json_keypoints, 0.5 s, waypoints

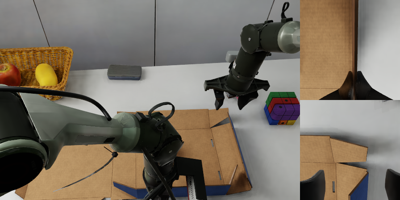R 393 -197 89, 6 7 -100, 1 -100 -7, 60. L 174 10 45, 3 0 -100, -100 1 -3, 2. Camera -85 41 652, 66 -3 -75, -5 -100 0
{"right": {"points": [385.7, -205.9, 208.8, 392.9, -157.3, 92.3, 393.7, -236.6, 86.5]}, "left": {"points": [170.3, 9.0, 165.0, 162.6, 9.6, 44.8, 185.0, 9.4, 45.4]}}

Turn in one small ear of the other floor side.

{"right": {"points": [387.8, -207.4, 205.2, 394.6, -157.6, 89.1, 394.3, -237.5, 82.5]}, "left": {"points": [168.8, 7.3, 165.7, 162.2, 7.6, 45.5, 182.2, 7.3, 46.0]}}
